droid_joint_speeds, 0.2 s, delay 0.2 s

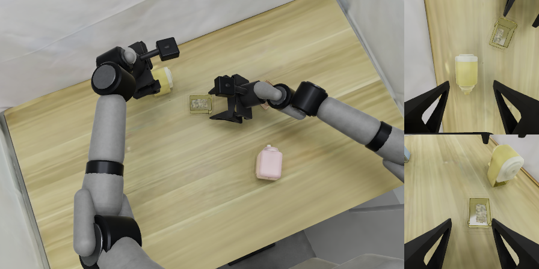R joints -8 40 -30 -115 10 29 -39, 457 -12 53, 28 75 -59, 94 -35 0, 65. L joints -43 23 -35 -75 -23 21 -82, 567 111 105, -2 -31 -95, -100 4 0, 73. Camera 197 131 945, 22 -9 -97, -39 -92 0

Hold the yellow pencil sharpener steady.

[-0.01, -0.01, 0.01, 0.04, 0.00, -0.03, -0.02, 0.27, -0.01, -0.05, -0.02, 0.06, -0.01, 0.00, 0.02, 0.18]
